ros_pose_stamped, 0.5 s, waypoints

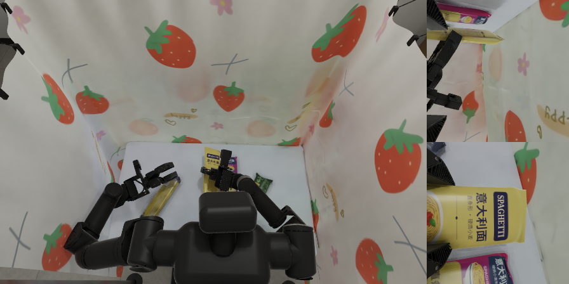R 423 50 95, 48 31 -82, -1 -93 -36, 75. L 393 207 197, 50 -86 2, -1 2 100, 108. Camera -83 27 1333, 48 1 -88, 4 -100 1
right_pose: {position: {x: 0.4229, y: 0.0499, z: 0.0955}, orientation: {x: -0.952, y: 0.051, z: -0.245, w: 0.175}}
right_gripper: {position: 0.0747}
left_pose: {position: {x: 0.3931, y: 0.2072, z: 0.1970}, orientation: {x: 0.674, y: 0.185, z: 0.185, w: 0.691}}
left_gripper: {position: 0.1080}

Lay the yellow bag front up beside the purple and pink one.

right_pose: {position: {x: 0.4237, y: 0.0576, z: 0.0532}, orientation: {x: -0.967, y: -0.001, z: -0.254, w: 0.006}}
right_gripper: {position: 0.0572}
left_pose: {position: {x: 0.3916, y: 0.2232, z: 0.1909}, orientation: {x: 0.679, y: 0.188, z: 0.184, w: 0.685}}
left_gripper: {position: 0.1076}
